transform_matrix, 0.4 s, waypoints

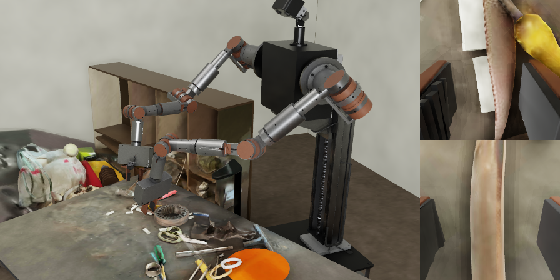R 624 -160 51, 17 22 -96, 78 -62 -1, 50. L 615 68 23, 15 -28 -95, -88 -47 0, 33. Camera 947 1675 898, -32 -88 -34, -94 34 0
right matrix: 0.600 0.783 0.165 0.624 0.752 -0.622 0.219 -0.160 0.274 -0.007 -0.962 0.051; gripper: 0.050
left matrix: 0.442 -0.885 0.147 0.615 -0.840 -0.466 -0.280 0.068 0.316 0.000 -0.949 0.023; gripper: 0.033

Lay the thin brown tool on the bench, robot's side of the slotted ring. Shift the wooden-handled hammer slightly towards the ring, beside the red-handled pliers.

right matrix: 0.600 0.783 0.166 0.625 0.751 -0.622 0.219 -0.159 0.275 -0.007 -0.961 0.053
left matrix: 0.441 -0.885 0.148 0.612 -0.842 -0.465 -0.275 0.067 0.312 -0.004 -0.950 0.020; gripper: 0.032
